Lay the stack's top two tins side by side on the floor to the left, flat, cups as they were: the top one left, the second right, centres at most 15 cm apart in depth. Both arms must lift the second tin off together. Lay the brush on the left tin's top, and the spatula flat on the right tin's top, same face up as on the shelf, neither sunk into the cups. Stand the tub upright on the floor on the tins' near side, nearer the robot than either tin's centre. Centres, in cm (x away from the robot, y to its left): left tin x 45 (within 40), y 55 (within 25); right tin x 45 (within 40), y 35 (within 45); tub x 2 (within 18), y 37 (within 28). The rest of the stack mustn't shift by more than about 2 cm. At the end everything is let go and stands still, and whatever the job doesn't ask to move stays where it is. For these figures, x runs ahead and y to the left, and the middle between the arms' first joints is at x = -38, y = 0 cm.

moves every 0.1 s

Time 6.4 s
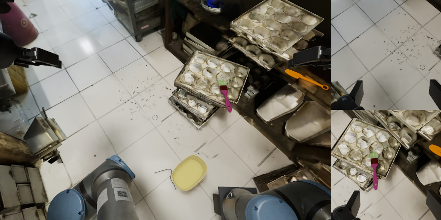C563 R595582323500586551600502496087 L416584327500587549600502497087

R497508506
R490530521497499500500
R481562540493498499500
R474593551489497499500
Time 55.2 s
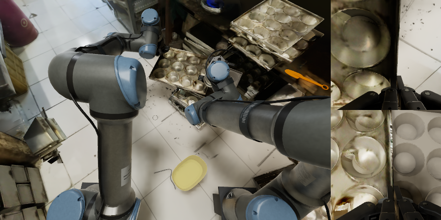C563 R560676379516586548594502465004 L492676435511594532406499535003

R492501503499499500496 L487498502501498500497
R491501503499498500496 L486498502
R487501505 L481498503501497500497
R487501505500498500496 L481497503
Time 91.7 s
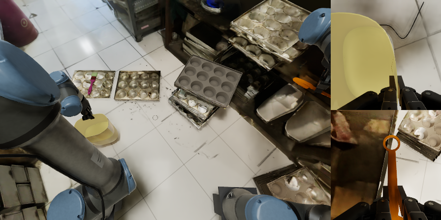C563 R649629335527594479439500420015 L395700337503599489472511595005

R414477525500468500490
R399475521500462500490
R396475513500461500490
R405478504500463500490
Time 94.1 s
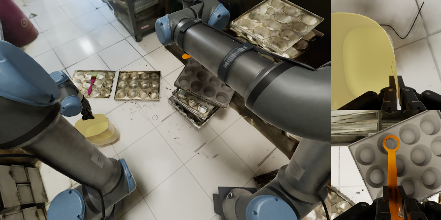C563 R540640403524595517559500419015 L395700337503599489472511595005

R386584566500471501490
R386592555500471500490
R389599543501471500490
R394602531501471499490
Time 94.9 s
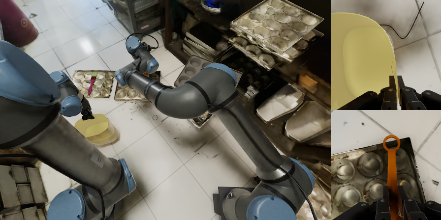C563 R463711430506595532598501480015 L395700337503599489472511595005

R445575491501482499490
R457562490501486499490
R470547491501490500490
R482529493501494500490
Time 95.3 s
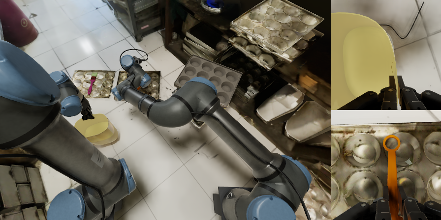C563 R448732427501594534600500496015 L395700337503599489472511595005

R492513496500497500490
R498505498
R499502499
R499502499
R499502499
R500502499
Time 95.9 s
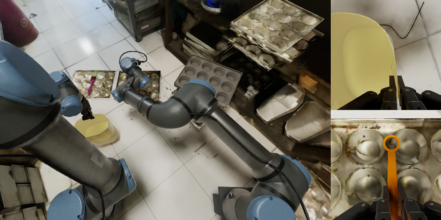C563 R447734427501594534600500498015 L395700337503599489472511595005

hold
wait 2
R500504500 L500503500
R500507500 L500507500
R500509500 L500509500
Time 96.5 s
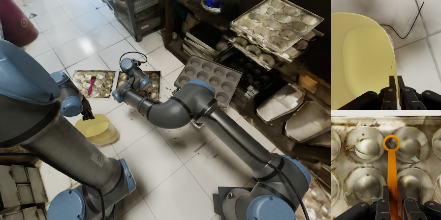C563 R447736427501594534600500498015 L395701337503599489472511595005

R500507500 L501508499
R500506500 L501507499
R499505500 L501507499
R499505501 L500506499
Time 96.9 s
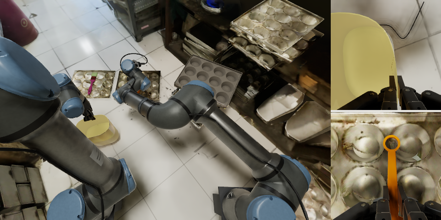C563 R447738426501594534600500498015 L395704337503599489472511595005

R499504501 L500505499
R500504500 L500504499
R500503500 L500505499
R500504500 L500504499
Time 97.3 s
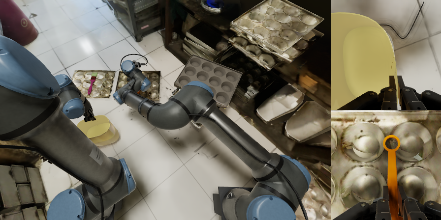C563 R447740426501594534600500498015 L395706337503599489472511595005

R500504500 L500504499
R500503500 L500503499
R500502501 L500504499
R500502501 L500503499
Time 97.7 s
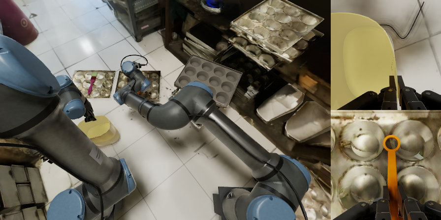C563 R447741426501594534600500498015 L395707337503599489472511595005

R499502500 L500503499
R500502500 L500503500
R500502500 L500504500
R500502500 L500503500
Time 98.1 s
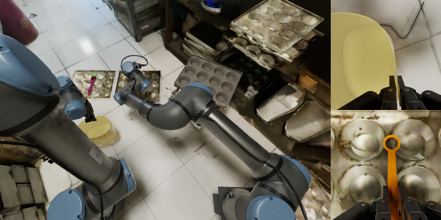C563 R447742426501594534600500498015 L395708337503599489472511595005

R500503500 L500503500
R500503501 L500503500
R499502501 L500503499
L500502499
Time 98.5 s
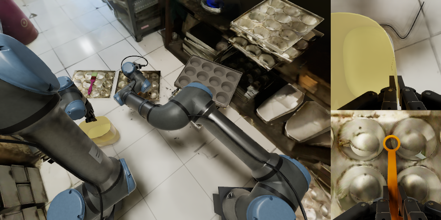C563 R447743426501594534600500498015 L395709337503599489472511595005

hold
hold
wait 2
R500500500500500500525 L500500500500500500535
R500500500500500500525 L500500500500500500535
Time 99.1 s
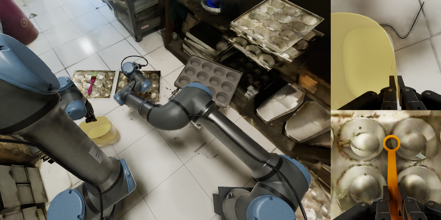C563 R447743426501594534600500498015 L395709337503599489472511595005

R500500500500500500525 L500500500500500500535
R500500500500500500516 L500500500500500500523
L500500500500500500510
hold
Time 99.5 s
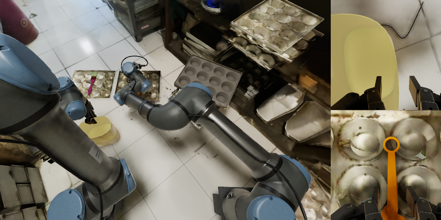C563 R447743426501594534600500498039 L395709337503599489472511595040

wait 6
R500494500 L500494500
R500488500 L500488500
R500483500 L500483500
R499483501 L500486500
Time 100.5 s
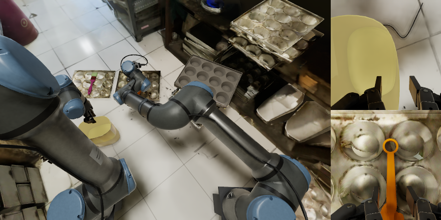C563 R447740426501594534600500498039 L395705337503599489472511595040

R500484501500500500540 L500486500500500500540
R500483500500500500540 L500485501500500500540
R500480500500500500540 L499482501500500500540
R499480501500500500535 L499482501500500500534
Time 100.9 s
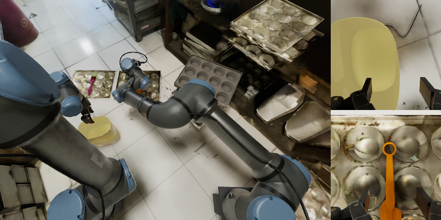C563 R447735426501594533600500498071 L395700337503599489472512595073

R499480501500500500522 L500483501500500500521
R499484501501500500510 L500487501500500500508
R499483501 L500487501
R499483501 L500485500
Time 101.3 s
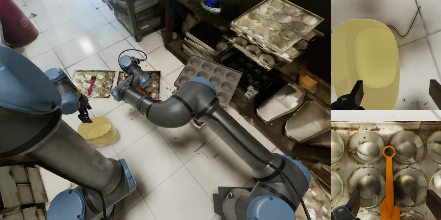C563 R447731426501594534600499498087 L395696337503599489472512595087

R500481501 L500483501
R500487500 L500490501
R500493500 L499496501
R500497501
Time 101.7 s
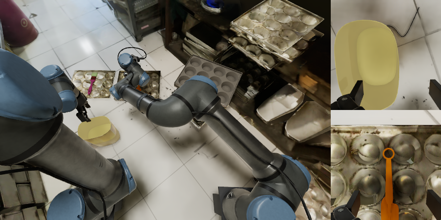C563 R447726426501594534600499498087 L395692337503599489472512595087

R499497501
R499496501
R500497501
R500498500
hold
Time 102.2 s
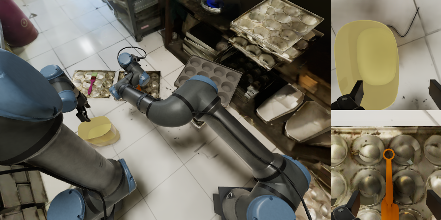C563 R447726426501594534600499498087 L395692337503599489472512595087

hold
hold
hold
hold
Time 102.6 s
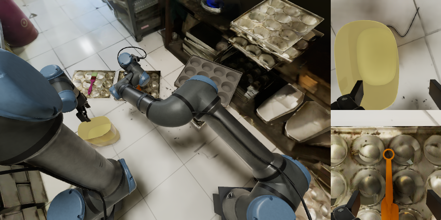C563 R447726426501594534600499498087 L395692337503599489472512595087

hold
hold
hold
hold
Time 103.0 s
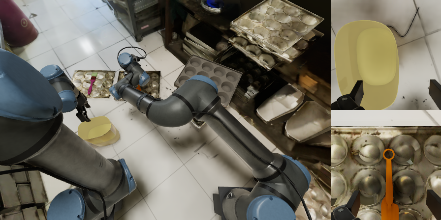C563 R447726426501594534600500498087 L395692337503599489472512595087

hold
hold
hold
hold
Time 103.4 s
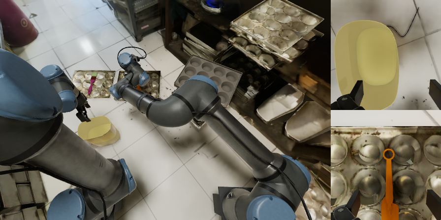C563 R447726426501594534600499498087 L395692337503599489472512595087

done
